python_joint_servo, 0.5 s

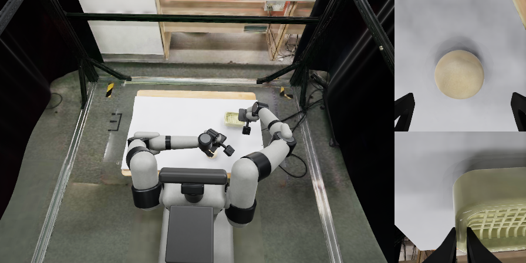R joints -54 38 -62 -62 -83 -40 -21, 547 -262 64, 36 2 -93, 8 100 5, 9. L joints -42 18 -79 -113 -48 51 -88, 328 -78 91, -1 0 -100, -82 57 1, 89. Camera -193 -22 1206, 49 3 -87, 4 -100 -1
right.servo_j([-0.944, 0.659, -1.088, -1.088, -1.440, -0.693, -0.362])
right.gripper.move(0.009)
left.servo_j([-0.741, 0.311, -1.371, -1.976, -0.837, 0.888, -1.533])
left.gripper.move(0.089)

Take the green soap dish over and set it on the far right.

right.servo_j([-0.897, 0.620, -1.072, -1.047, -1.483, -0.676, -0.323])
right.gripper.move(0.000)
left.servo_j([-0.792, 0.310, -1.403, -1.964, -0.753, 0.903, -1.462])
left.gripper.move(0.090)
